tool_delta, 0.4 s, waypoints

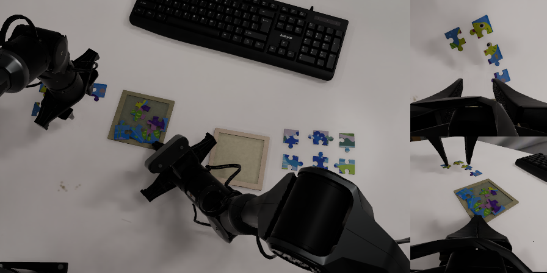R -96 838 266, -59 50 64, 74 0 68, 0. L -255 808 351, -5 100 5, 51 -1 86, 51. Camera 852, -1 94 33, 100 1 0

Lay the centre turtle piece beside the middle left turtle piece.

R500500500 L423542497498492559501
